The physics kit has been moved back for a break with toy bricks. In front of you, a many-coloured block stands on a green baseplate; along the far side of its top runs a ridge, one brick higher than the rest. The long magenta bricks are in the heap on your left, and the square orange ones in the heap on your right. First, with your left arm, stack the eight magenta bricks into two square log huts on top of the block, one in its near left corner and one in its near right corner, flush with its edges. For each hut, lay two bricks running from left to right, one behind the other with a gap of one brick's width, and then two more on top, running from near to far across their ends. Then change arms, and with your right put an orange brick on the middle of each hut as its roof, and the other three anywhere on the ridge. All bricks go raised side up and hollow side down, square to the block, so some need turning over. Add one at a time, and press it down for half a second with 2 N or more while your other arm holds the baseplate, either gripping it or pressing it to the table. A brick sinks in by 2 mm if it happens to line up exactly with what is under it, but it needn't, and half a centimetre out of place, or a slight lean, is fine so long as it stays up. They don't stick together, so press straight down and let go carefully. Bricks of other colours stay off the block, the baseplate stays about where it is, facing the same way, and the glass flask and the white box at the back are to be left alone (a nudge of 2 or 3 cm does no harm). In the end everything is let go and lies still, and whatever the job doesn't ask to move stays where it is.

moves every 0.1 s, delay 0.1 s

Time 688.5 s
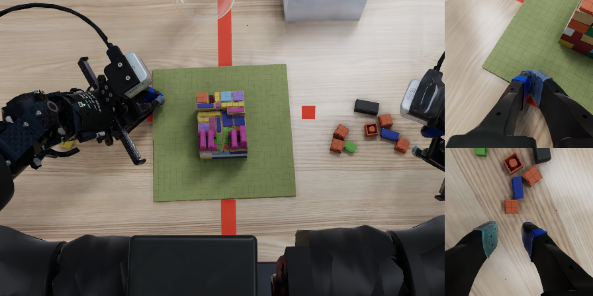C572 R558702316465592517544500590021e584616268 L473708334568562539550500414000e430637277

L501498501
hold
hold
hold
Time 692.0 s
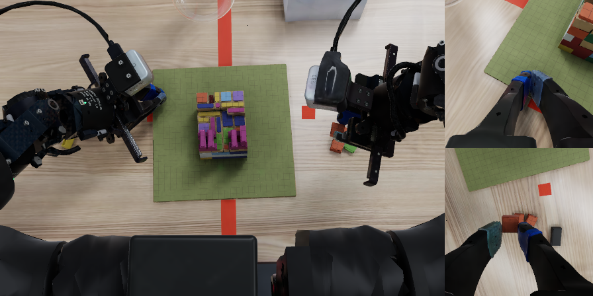C572 R527688316463593507520501598014e580619275 L474707335568561540550500413000e430637277

R438491500500490502490
R438493501501491502490
R443500501501491502490
R447505501500491501490
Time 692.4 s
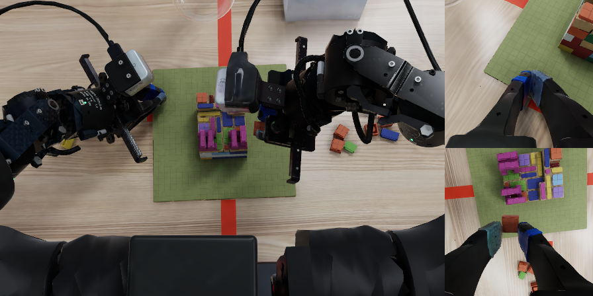C572 R502685315460592502507500600014e569627284 L474707335568561540550500413000e430637277

R463511502500492500490
R474513502500492501490
R490513502500496500490
R496510502
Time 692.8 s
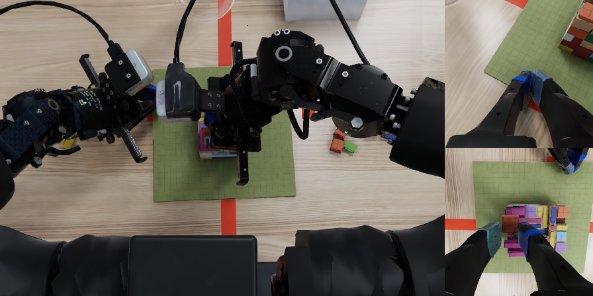C572 R489689315460592498496500600014e558632290 L474707335568561540550500413000e430637277

R498507500
R499507499e497506495
R498504498e497505495
R497502498
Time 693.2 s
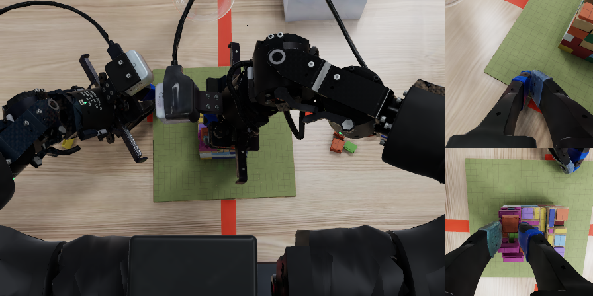C572 R489691315461592499495499600014e556633290 L474707335568561540550500413000e430637277

R498500500
R498499500
R498499499
R498499499
